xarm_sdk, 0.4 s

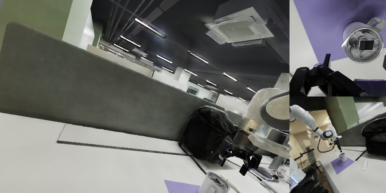R 529 -79 164, 1 -1 -100, 47 88 -1, 88. Camera 304 511 371, 89 -43 -12, -36 -86 36
arm.set_servo_cartesian([528.8, -78.8, 164.3, -179.7, 0.6, 152.2])
arm.set_gripper_position(845)

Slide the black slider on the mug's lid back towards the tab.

arm.set_servo_cartesian([525.5, -78.5, 167.5, -179.5, -0.1, 152.0])
arm.set_gripper_position(850)
